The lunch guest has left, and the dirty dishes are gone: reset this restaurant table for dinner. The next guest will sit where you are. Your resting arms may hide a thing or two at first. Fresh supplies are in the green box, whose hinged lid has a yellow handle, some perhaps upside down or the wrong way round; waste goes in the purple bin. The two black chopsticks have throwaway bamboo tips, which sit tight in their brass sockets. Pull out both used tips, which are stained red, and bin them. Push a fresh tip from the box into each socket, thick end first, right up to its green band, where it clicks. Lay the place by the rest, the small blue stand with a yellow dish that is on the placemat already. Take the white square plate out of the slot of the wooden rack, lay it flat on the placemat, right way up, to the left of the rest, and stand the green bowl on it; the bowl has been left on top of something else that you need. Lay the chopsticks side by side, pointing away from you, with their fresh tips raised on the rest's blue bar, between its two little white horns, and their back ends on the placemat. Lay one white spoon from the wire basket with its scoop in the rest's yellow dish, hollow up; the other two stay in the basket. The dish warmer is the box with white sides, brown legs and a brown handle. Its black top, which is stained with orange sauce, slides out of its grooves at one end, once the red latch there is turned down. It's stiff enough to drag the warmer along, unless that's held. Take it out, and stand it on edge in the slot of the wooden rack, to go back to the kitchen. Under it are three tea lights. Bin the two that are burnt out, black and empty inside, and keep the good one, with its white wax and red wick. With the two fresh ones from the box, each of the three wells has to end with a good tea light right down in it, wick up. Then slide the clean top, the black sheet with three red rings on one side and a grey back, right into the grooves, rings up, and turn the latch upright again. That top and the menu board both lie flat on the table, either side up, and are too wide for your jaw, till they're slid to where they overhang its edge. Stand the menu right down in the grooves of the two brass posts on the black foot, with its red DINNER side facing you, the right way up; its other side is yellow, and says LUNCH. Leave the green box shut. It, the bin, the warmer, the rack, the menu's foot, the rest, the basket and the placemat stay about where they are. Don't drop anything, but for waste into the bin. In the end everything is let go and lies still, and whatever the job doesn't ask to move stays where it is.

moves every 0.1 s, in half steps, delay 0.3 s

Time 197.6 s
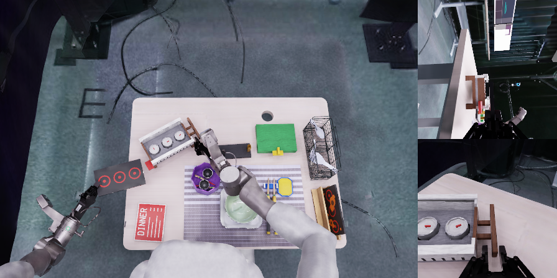C569 R490805366456548576587500550016e572743264 L403796321541502591503400501006e372719229

L508510515500482498494
L509508509502490498494
L505506505e516520482
L503500504e512512482
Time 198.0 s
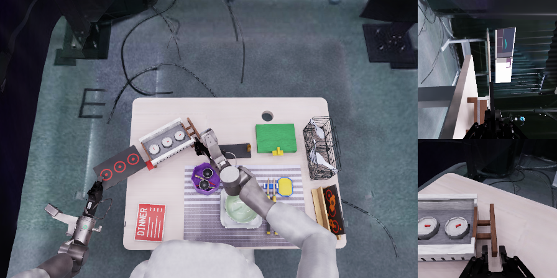C569 R490806366456548576587500550016e572743264 L405798325520501598502400501006e376724224

L496498501
hold
hold
hold
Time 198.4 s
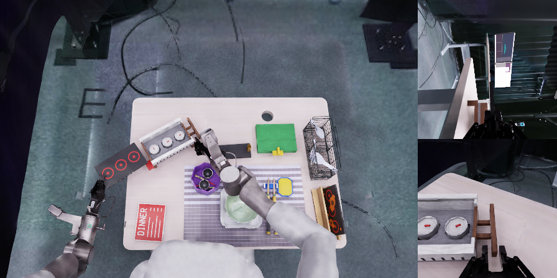C569 R490806366456548576587500550016e572743264 L405798326518501598502400500006e378727222

hold
R500500500500500500484
R500500500500500500484
R500500500500500500493
R500500500500500500493
